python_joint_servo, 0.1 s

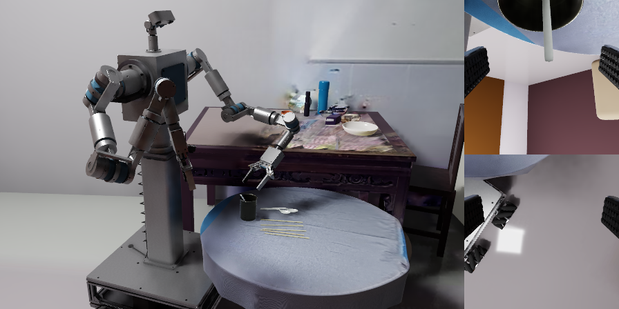R joints 142 -50 -95 -116 66 141 0, 348 -398 351, 22 4 -97, 58 -81 10, 93. L joints -127 -97 111 -48 -57 95 -79, 418 74 161, -40 -67 -63, 86 -51 0, 89. Camera 949 -1612 960, -32 88 -34, 94 34 0
right.servo_j([2.475, -0.880, -1.652, -2.029, 1.148, 2.463, -0.001])
right.gripper.move(0.093)
left.servo_j([-2.224, -1.684, 1.932, -0.830, -1.003, 1.661, -1.383])
left.gripper.move(0.089)

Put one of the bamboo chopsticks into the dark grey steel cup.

left.servo_j([-2.289, -1.638, 1.905, -0.845, -1.040, 1.745, -1.405])
left.gripper.move(0.093)
